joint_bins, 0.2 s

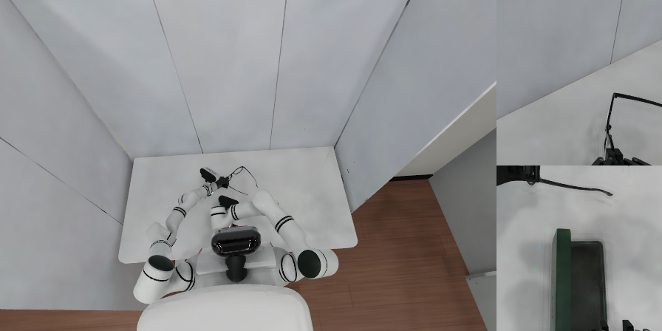R joints 97 122 -159 -58 -104 -68 299, 266 41 59, 15 -8 -99, -42 -91 1, 21. L joints -42 -114 109 41 103 24 -132, 528 49 67, 58 -50 -64, -65 -76 0, 2. Camera -107 -34 1363, 48 -3 -88, -7 -100 -1

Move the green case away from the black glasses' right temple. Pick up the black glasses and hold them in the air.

128 128 128 128 128 128 128 93 131 131 131 137 137 129 115 0
